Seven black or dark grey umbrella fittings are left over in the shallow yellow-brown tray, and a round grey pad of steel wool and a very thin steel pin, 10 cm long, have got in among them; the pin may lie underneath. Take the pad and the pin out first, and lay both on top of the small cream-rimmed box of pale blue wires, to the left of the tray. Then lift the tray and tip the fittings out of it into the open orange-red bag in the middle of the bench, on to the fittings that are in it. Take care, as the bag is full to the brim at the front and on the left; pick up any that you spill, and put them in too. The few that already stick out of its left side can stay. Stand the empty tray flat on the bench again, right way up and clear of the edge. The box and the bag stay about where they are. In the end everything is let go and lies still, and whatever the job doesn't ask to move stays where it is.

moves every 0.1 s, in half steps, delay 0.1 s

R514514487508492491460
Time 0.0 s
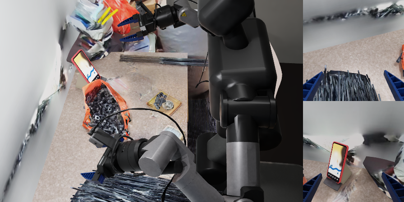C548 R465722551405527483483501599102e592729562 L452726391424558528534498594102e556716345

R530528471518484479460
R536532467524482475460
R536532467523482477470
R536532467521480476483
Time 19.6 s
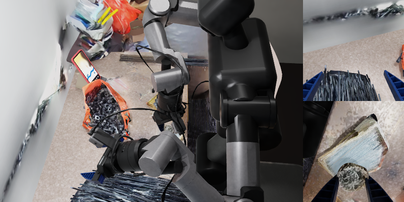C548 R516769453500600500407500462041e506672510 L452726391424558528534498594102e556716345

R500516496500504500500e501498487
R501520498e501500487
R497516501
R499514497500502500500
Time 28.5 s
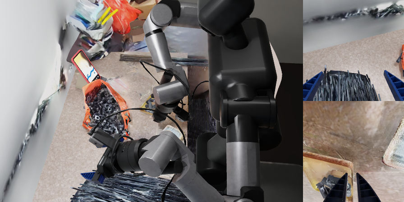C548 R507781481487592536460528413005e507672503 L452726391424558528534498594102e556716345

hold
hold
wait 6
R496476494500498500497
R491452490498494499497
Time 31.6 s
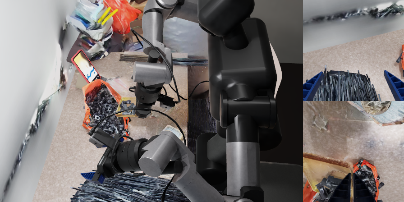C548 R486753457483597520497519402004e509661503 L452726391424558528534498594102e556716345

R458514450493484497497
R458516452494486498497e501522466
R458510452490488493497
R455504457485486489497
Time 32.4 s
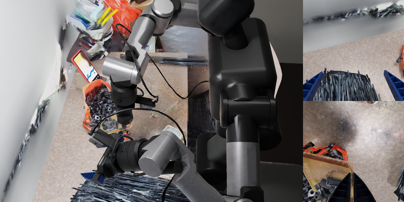C548 R473752444499600495518495402004e507669504 L452726391424558528534498594102e556716345

R484468517470502474497e493508543
R481468518469502476497e494508539
R477472527469504480497
R483474525467506480497
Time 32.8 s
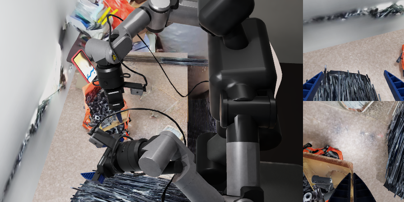C548 R470744448519594470515467407004e506672515 L452726391424558528534498594102e556716345

R486478529466506483497
R487480529462508488497
R490482533462508492497
R492486534464510493497e514524584
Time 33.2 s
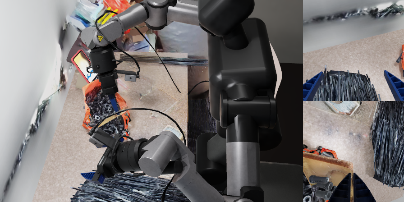C548 R468740453524583449509446416004e507677527 L452726391424558528534498594102e556716345

R495488533462512497497
R495496537463514500497
R500498535463514500497
R501498533464514502497
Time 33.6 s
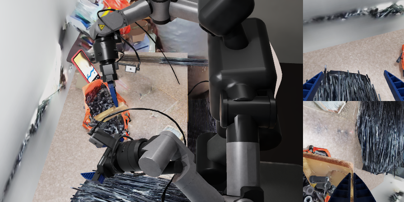C548 R467737459519565426502425434004e512684544 L452726391424558528534498594102e556716345

R503500534464516504497
R505502535464516504497
R507506534465516505497
R506504533465518505497
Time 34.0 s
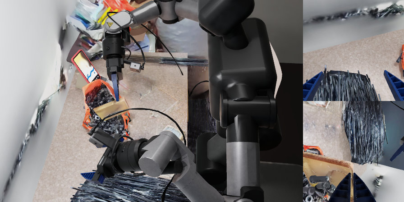C548 R467736465508544410501410456004e521694558 L452726391424558528534498594102e556716345

R507506534464516502497
R507506534464516502497
R504506521480510500497
R503504519483508499497e531542504
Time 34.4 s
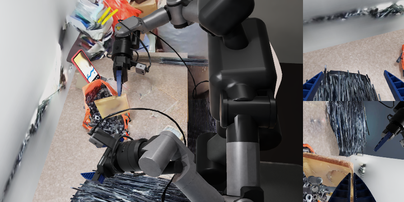C548 R468737471498524403499403476004e531705564 L452726391424558528534498594102e556716345

R498494519475508502497e530550500
R500504522476510501497
R499504513487506499497
R500502511487504499497
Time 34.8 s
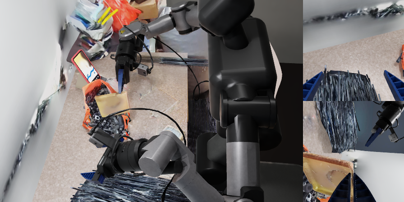C548 R468737474493510401500401490004e535712564 L452726391424558528534498594102e556716345

R499496513485506500497
R500500515483506499497
R500498515481506498497
R500502511486504498497
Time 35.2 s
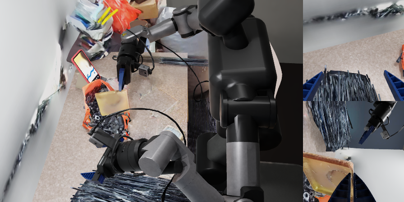C548 R468736477490498401501400502004e537716563 L452726391424558528534498594102e556716345

R499502506
R499500502
hold
hold
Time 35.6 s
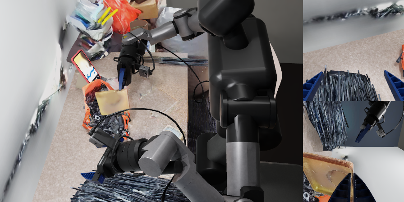C548 R468736477489496401500400504004e539715564 L452726391424558528534498594102e556716345

hold
R512474498517502501497
R521450496532504501497
R534446497538502503497
R536458496540502502497
R538480499540502502497
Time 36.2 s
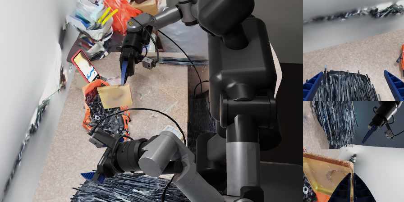C548 R474727477485525404499403475004e544699574 L452726391424558528534498594102e556716345

R539498499540502504497
R542518503540502502497e516428518
R542526503539502501497e512434512
R541526500538502503497
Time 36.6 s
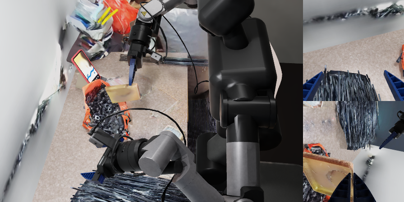C548 R482731478483551416498414448004e546682579 L452726391424558528534498594102e556716345

R540528502538502503497
R540524502538502503497
R540526502539502501497
R539524499538500503497
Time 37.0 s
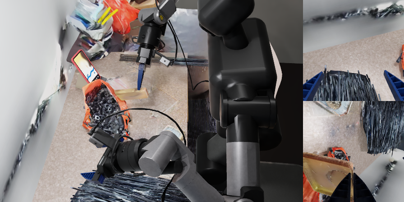C548 R489738479480573434495432426004e544672577 L452726391424558528534498594102e556716345

R539528499538500503497
R540532498538500503497
R538534497539500501497
R536538498537500500497e430516455
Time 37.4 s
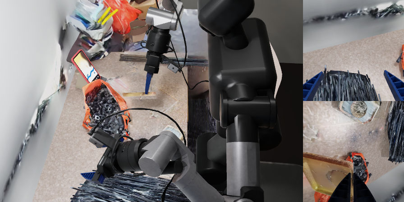C548 R496745480478587455493453412004e536670571 L452726391424558528534498594102e556716345

R533542499536500502497e424524444
R534548497537500500497
R532552496539498499497
R529556499539500501497
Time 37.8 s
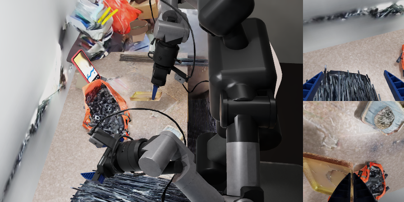C548 R502755481478596482491480403004e521673557 L452726391424558528534498594102e556716345

R523558501539502501497
R525562502539500499497e442500375
R523560501537500500497e455494370
R510534507523500501497
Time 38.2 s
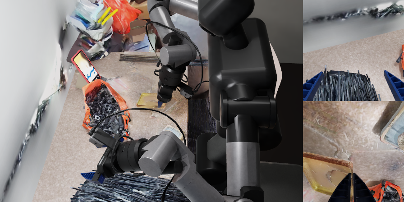C548 R508767481478597509489506401004e508676535 L452726391424558528534498594102e556716345

R508530506522500500497
R508534506523504501497e489496413
R514536502522502500497e493490410
R500520504516500503497
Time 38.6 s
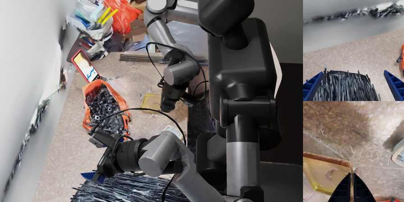C548 R510774482478594524488522403004e505676518 L452726391424558528534498594102e556716345

R501518503510500502497
R499520502506500501497e503484462
R501520503e505474463
R491512505505500504497
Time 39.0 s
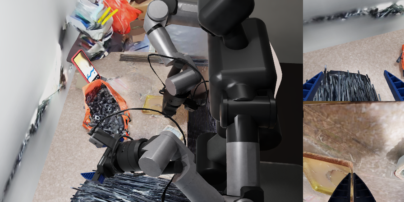C548 R511778482478593528488526404004e505675510 L452726391424558528534498594102e556716345

R496512505
R499514502504500500497
R501516503e505490472
R501512503e505484472
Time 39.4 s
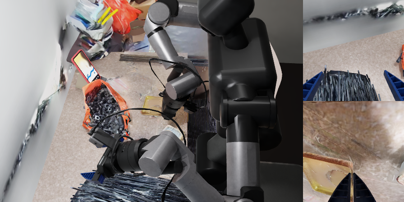C548 R512780482478593530488528405004e506674507 L452726391424558528534498594102e556716345

R497502503
R497502503
R497502503
R497502503
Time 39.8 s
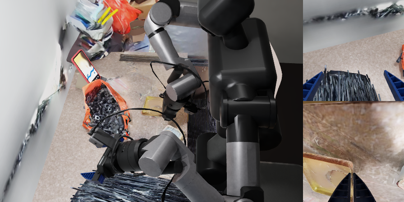C548 R511780482478593530488528405004e506672505 L452726391424558528534498594102e556716345

R497502503
R497502503
R497502503
R498502504
R499498502502502501523
R500494500502502501523
R484460496495494496516
R472426495489486491500
R448434489486488492500
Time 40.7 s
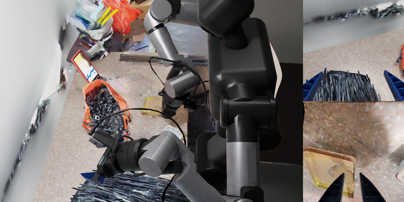C548 R509773482480594527494526404025e507668510 L452726391424558528534498594102e556716345

R437458484489490491500
R431468484489492491500
R453478489491496496500
R454480491493496497500
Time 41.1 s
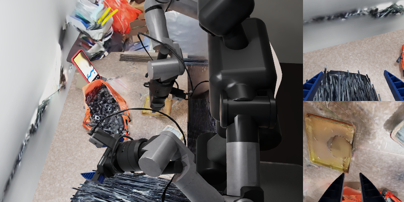C548 R498766479484597519503519402025e508662521 L452726391424558528534498594102e556716345

R445478487491490492500
R429472483489494491500e500508530
R452482490493498495500
R452486490493496495500
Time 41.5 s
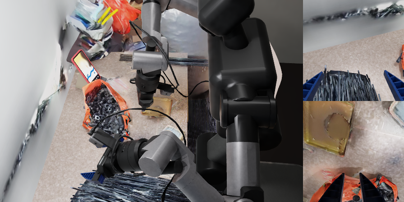C548 R487761476489599513511514402025e508662525 L452726391424558528534498594102e556716345

R442484488491490492500
R432480486490494493500
R451486492493498495500
R460490492493498495500
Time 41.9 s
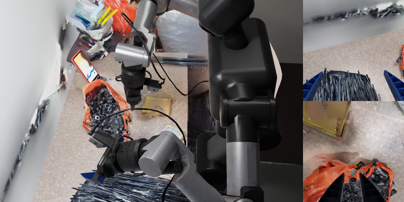C548 R477758473493600506518508402025e508664526 L452726391424558528534498594102e556716345

R464492493494496493500
R464492493495496496500e498500484
R470494494497498497500e498496484
R473494497498498499500
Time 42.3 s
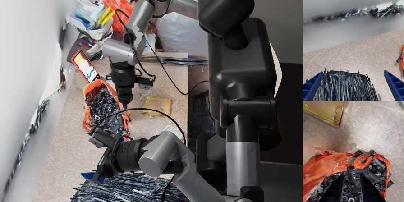C548 R470756472498600503522503403025e507665524 L452726391424558528534498594102e556716345

R481496498
R486498498498498499500
R486498498
R486498498499500497500
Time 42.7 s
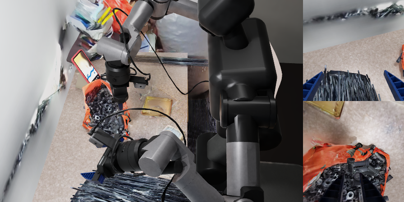C548 R467755471498600502524502403025e507666522 L452726391424558528534498594102e556716345

R486498498497498497500
R489498500e500490489
R496500500e502488490
R494498504
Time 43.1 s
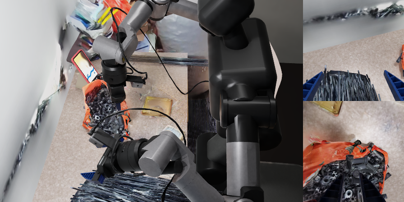C548 R465755471500600500525500403025e507666521 L452726391424558528534498594102e556716345

R497500503
R497500503
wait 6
R501518503500506500500
R503532503500510500500
R508538506501508498500
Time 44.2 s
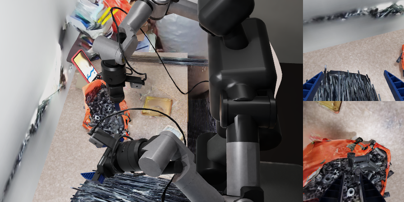C548 R465758471499600500520500402025e507666520 L452726391424558528534498594102e556716345

R509532504501506498500
R506520501
R507516499
R503516499
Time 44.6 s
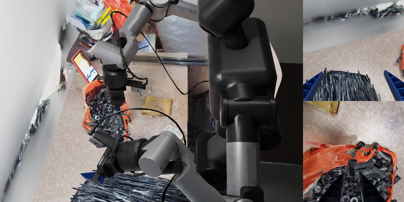C548 R465762472499600500518501402025e506668520 L452726391424558528534498594102e556716345

R504518500
R504518500
R504518500
R504518500
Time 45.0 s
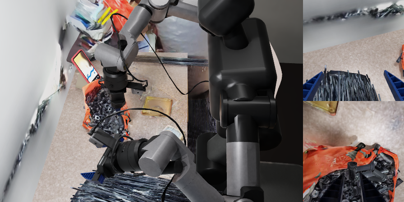C548 R465765472499600500518501402025e506669520 L452726391424558528534498594102e556716345

R503512499
R503506499
R503504499
R503504499
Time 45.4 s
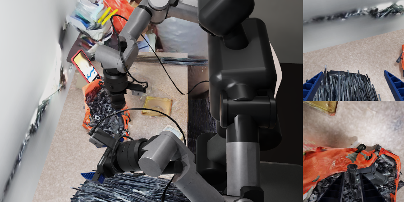C548 R465766472499600500518501402025e506670520 L452726391424558528534498594102e556716345

R503504499
R503502499
R503502499
R503502499
R503502499
R504502500
R504502500
R503502499
hold
hold
R503502499
R503502499
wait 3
R502500501500500500475
R502500501500500500475
R500500500500500500488
R499500502500502500489
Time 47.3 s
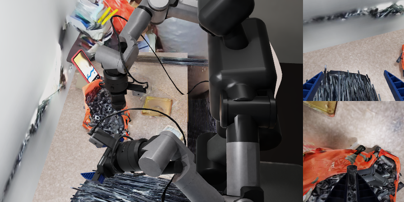C548 R466766472499600501519501402012e506671520 L452726391424558528534498594102e556716345

R499500502500502500489
R500500500500500500489
R500488500
R500476500
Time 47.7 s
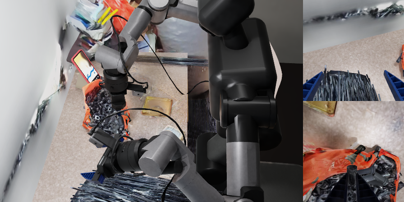C548 R466766472500600501518501402012e506670520 L452726391424558528534498594102e556716345

R481474503
R467482506
R461492505
R468500504
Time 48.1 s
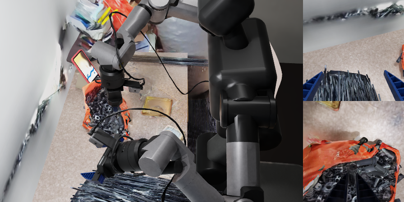C548 R461762473499600501519501402012e506670518 L452726391424558528534498594102e556716345

R472500503
R479500504
R486500503
R491506501
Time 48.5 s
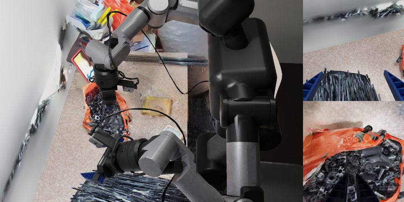C548 R456762474499600501518501402012e505673516 L452726391424558528534498594102e556716345

R491510501
R493512501
R491512501
R493510501
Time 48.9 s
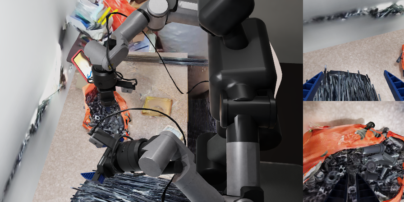C548 R455764474500600500518501402012e505674515 L452726391424558528534498594102e556716345

R497504501
R497500501
hold
hold
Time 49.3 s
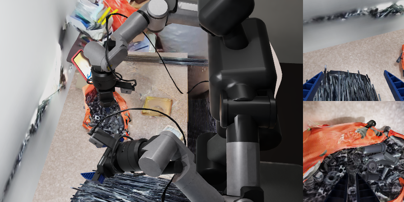C548 R454765474500600500518500402012e505675514 L452726391424558528534498594102e556716345

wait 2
R499500502500500500515
R500500500500500500515
R500500500500500500512
hold
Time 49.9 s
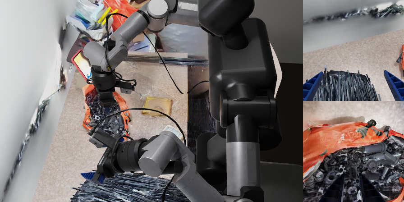C548 R454765474500600500518500402025e505675514 L452726391424558528534498594102e556716345

hold
hold
hold
R500484500
R500468500
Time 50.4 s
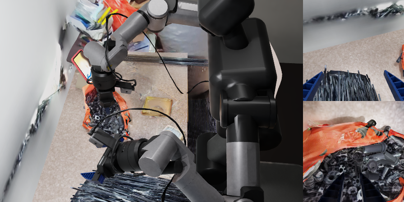C548 R454763474500600501518501402026e505673514 L452726391424558528534498594102e556716345

R498446499
R498434499
R496422498
R497418497
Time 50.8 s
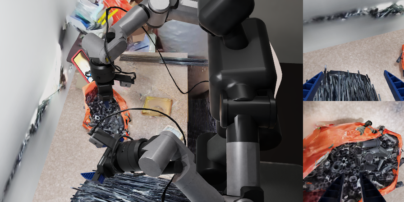C548 R455750474500600501518501402026e506669514 L452726391424558528534498594102e556716345

R494448498
R496480498
hold
hold
